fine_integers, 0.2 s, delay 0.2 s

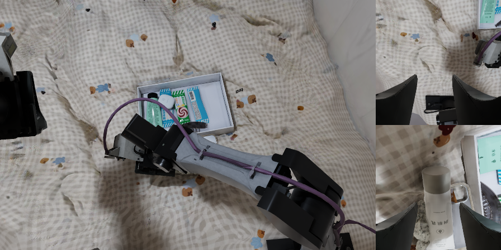R 268 85 51, 20 29 -93, 97 -19 15, 56. L 278 305 341, 49 0 -87, -1 -100 -1, 47. Camera 67 27 810, 36 -2 -93, -9 -100 -2
26850,8497,5063,-22869,-19402,-5304,5568,27818,30509,34080,-30338,205,-7995,4676

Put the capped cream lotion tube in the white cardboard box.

26968,8256,3609,-22860,-19401,-5206,5500,27834,30506,34068,-30330,192,-8000,4631
